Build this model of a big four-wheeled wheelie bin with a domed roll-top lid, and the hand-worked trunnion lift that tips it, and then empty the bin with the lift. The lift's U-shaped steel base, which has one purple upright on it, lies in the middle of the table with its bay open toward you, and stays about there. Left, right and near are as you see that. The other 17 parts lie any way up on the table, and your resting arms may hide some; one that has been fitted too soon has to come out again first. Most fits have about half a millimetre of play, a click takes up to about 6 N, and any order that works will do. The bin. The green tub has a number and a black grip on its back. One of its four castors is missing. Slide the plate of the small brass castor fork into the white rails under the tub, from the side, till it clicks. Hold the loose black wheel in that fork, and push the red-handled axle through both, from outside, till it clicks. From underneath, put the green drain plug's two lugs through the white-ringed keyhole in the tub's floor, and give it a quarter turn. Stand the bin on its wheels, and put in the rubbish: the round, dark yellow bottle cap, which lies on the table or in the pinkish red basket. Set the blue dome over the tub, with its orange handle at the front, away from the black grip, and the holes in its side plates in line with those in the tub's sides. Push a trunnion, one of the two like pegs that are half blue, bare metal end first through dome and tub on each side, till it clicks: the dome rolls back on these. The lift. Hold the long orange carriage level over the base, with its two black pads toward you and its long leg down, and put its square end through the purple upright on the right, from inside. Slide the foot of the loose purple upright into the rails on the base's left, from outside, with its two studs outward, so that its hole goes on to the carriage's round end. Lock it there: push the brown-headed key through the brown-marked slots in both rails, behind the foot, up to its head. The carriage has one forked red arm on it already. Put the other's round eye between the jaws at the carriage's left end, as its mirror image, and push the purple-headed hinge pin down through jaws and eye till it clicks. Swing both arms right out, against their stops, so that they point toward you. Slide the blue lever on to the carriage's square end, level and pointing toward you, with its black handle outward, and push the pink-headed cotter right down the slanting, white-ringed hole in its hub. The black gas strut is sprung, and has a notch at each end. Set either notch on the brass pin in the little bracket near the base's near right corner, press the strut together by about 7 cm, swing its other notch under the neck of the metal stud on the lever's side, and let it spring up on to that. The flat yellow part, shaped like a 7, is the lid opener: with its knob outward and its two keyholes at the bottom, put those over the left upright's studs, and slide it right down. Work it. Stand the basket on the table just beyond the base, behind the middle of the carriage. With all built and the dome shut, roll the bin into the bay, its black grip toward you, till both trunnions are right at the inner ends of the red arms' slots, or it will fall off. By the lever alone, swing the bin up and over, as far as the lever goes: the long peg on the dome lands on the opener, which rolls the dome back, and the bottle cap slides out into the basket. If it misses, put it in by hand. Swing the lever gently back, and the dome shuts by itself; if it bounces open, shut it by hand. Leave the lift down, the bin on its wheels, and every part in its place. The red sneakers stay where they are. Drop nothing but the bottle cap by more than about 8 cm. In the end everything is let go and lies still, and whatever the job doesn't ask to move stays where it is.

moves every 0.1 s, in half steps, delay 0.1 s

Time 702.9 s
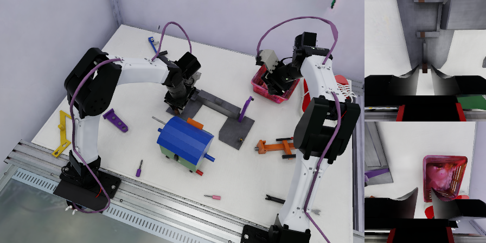C559 R586680397468584544556480580038 L499698386519595526585498447032

R486534514
R488538509
R486542509
R488542509
R490536508
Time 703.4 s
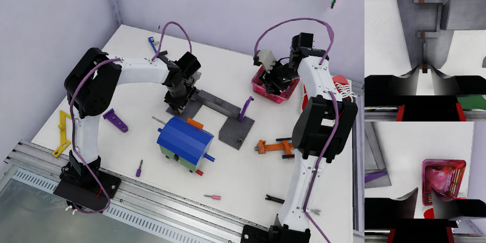C559 R585682399468583545556479580038 L499698386519595526585498447032

R489536506
R489534506
R489532506
R491532504
R493532503
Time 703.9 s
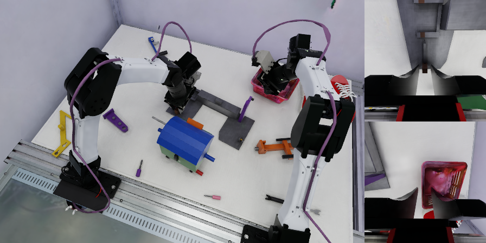C559 R584684400468583545556479580038 L499698386519595526585498447032

R494528500
R494526500
R494526500
R494526500
R494526500
R494526500
R495524498
